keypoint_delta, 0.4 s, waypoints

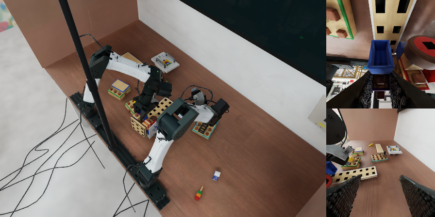R 128 925 721, -54 24 81, 83 -2 56, 83. L -115 963 652, -32 88 -35, 76 1 -65, 31. Camera 1070, 0 81 59, 100 0 0

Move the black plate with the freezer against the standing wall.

R500500500496500497504500503 L498495497482498514529500473
